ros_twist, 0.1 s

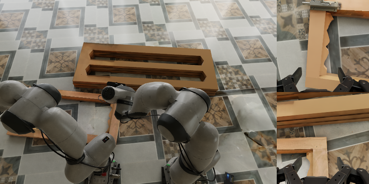R 413 189 128, 35 -1 -94, -9 -100 -2, 89. L 287 864 130, 1 5 -100, 6 -100 -5, 89. Camera -88 34 1187, 48 1 -88, 6 -100 2

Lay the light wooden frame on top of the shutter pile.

right_twist: {linear: {x: -0.018, y: 0.014, z: -0.019}, angular: {x: -0.02, y: 0.03, z: 0.04}}
right_gripper: {position: 0.089}
left_twist: {linear: {x: -0.020, y: 0.026, z: -0.012}, angular: {x: 0.00, y: 0.01, z: -0.06}}
left_gripper: {position: 0.089}
